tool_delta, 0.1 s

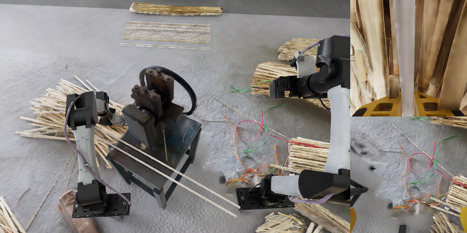R 374 547 427, -1 87 49, 100 -1 4, 94. L -368 1058 610, -4 96 26, -24 25 -94, 9. Camera 1144, 0 86 52, 100 0 0

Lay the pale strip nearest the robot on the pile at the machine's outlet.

R500500500 L505503502499501500498
